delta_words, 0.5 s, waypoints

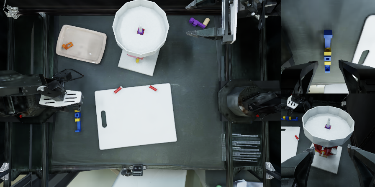R 143 403 219, -94 34 0, -4 -10 99, 61. L -287 639 -50, 5 92 -40, 100 -3 6, 43. Camera 701, 1 100 3, 100 -1 0

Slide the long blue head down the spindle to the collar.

R tipaway 0 open 1 L right 6 down 28 near 29 tipnear 1 tipleft 1 open 1
